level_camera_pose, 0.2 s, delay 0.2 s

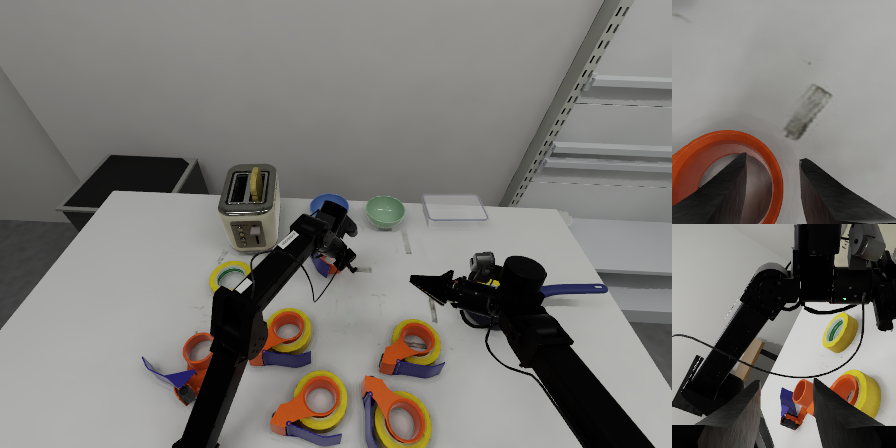R 167 537 365, -92 9 39, 27 86 43, 31. L 37 721 574, 40 84 38, 58 9 -81, 31. Camera 802, 1 72 70, 100 -2 0
R542634341408509539527586543031 L509680393540584538558509419031

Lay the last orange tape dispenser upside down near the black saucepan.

R542634341408509539527586543032 L509688394534588532558507419032
